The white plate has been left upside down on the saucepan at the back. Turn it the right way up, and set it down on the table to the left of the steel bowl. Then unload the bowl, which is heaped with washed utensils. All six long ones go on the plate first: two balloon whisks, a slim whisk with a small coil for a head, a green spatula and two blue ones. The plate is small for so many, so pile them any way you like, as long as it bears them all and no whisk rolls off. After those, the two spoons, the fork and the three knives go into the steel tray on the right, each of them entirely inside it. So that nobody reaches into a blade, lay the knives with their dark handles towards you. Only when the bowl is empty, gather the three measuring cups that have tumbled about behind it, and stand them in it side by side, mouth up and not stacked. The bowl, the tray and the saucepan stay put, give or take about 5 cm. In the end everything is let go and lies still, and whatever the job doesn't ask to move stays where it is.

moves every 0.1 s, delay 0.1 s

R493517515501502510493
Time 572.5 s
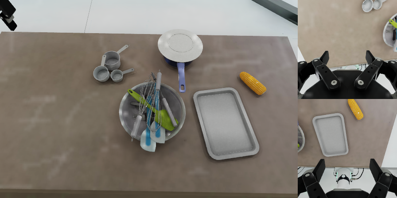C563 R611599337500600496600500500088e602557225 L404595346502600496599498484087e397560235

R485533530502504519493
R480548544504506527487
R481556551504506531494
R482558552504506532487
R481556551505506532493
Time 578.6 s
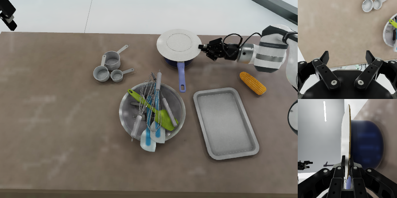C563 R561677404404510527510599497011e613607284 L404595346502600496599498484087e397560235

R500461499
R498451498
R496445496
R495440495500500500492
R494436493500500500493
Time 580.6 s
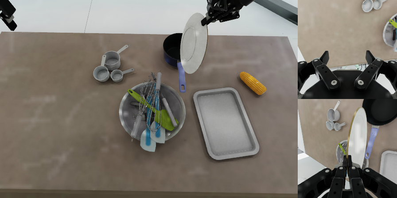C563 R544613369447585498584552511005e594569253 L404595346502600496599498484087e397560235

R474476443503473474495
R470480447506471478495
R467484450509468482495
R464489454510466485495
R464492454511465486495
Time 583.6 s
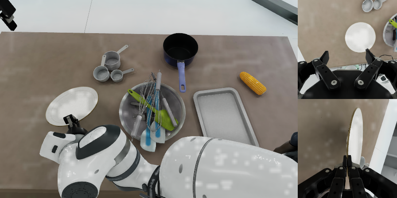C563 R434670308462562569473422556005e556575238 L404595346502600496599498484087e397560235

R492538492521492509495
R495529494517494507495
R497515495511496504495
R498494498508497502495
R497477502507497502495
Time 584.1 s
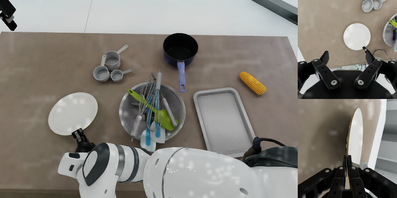C563 R433686305455551573475414545005e550580238 L404595346502600496599498484087e397560235

R497472504507498502495
R499474503507498502495
R501479501506498501495
R503486499504499501495
R505494497
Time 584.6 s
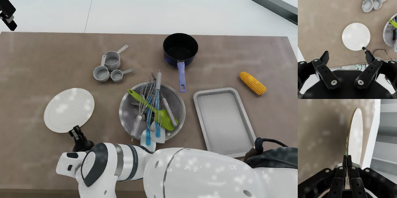C563 R431679307452546575476411539005e550580238 L404595346502600496599498484087e397560235

R506501496
R505503496
R503503498
hold
hold
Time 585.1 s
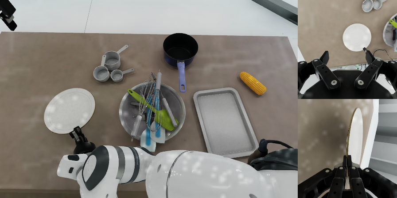C563 R432679305453545576476411538005e551579237 L404595346502600496599498484087e397560235

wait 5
R499512501
R499523501
R499530501
R499534501
R498532501
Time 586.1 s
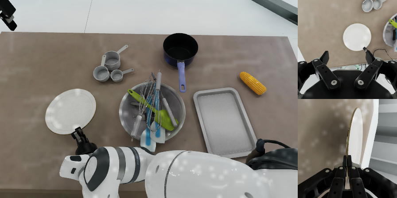C563 R433683305452545576476411538005e550580237 L404595346502600496599498484087e397560235

R496527501
R495522501499500499514
R493519501
R492518502498500499508
R492522501496500498500
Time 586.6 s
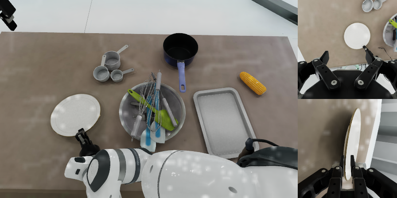C563 R434688305453545576476411538019e548582239 L404595346502600496599498484087e397560235

R493528500495500497504
R494531500494500497507
R495529500494500497507
R495526500494500497500
R499522493494500497500
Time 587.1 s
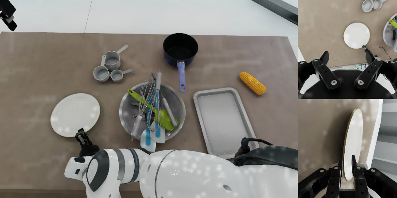C563 R433691306453546576475411538020e547583239 L404595346502600496599498484087e397560235

R504521487495500497500
R509520480495500498500
R514520476495500497500
R518511475494501497500
R520499476494501496500
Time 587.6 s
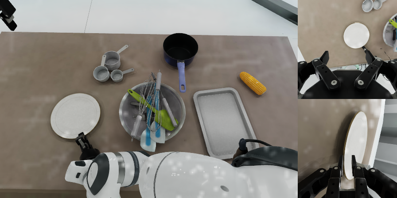C563 R434693301453548574474412540020e548582238 L404595346502600496599498484087e397560235

R521476478489501493500
R523458478485502489500
R527444479481500486500
R530436481479499485500
R542444485475506489500
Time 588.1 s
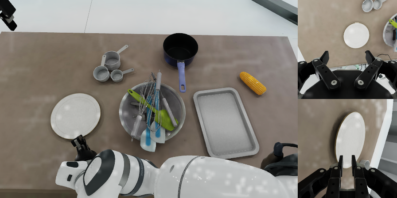C563 R439675295460562567467422553020e558572233 L404595346502600496599498484087e397560235

R537467488480507493500
R544474488477513495500
R554480490474519495500
R563476494470523495500
R568468497470525496500
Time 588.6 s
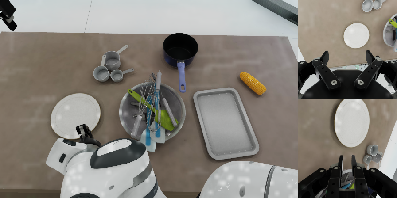C563 R455658293478582553477443579020e574562225 L404595346502600496599498484087e397560235

R570464497471525497500
R570464497471525497500
R567465496470525498500
R564467499470525498500
R560467502469526499500
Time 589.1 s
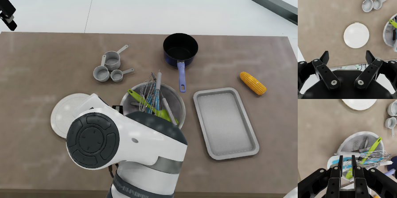C563 R485642293498596527509474596020e588557216 L404595346502600496599498484087e398560235

R558472507473525501500 L517513493
R556476510477525503500 L534526486500501500500
R557482514484523504500 L550538479501501500491
R558487515490523505500 L558543472502501500491
R560491515494523506500 L558544466502501500487
